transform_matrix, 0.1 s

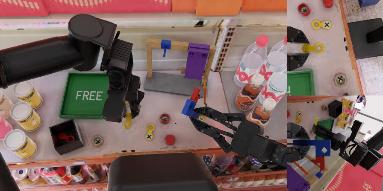R 316 -108 179, 56 79 -25, 78 -40 48, 14. L 387 80 50, -8 -1 -100, 14 99 -2, 21. Camera 1 -2 852, 49 4 -87, 2 -100 -4
right matrix: -0.278 0.783 0.557 0.316 0.466 -0.397 0.791 -0.108 0.840 0.479 -0.254 0.179; gripper: 0.014
left matrix: -0.986 0.144 -0.079 0.387 0.146 0.989 -0.014 0.080 0.076 -0.025 -0.997 0.050; gripper: 0.021

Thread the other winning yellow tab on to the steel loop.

right matrix: -0.279 0.782 0.557 0.316 0.465 -0.398 0.791 -0.108 0.840 0.480 -0.253 0.179; gripper: 0.000
left matrix: -0.972 -0.062 -0.225 0.393 -0.046 0.996 -0.075 0.051 0.229 -0.063 -0.971 0.098; gripper: 0.008
